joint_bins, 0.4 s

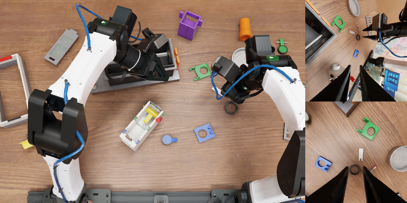R joints 2 97 67 -52 -12 -51, 332 -205 89, 14 20 -97, 81 -59 -1, 33. L joints -19 116 97 -67 51 9, 340 -1 169, -20 -75 -63, -41 -52 75, 21. Camera 28 35 895, 31 -1 -95, 0 -100 1

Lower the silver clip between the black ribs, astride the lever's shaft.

127 137 130 129 131 128 93 128 128 128 129 128 128 57
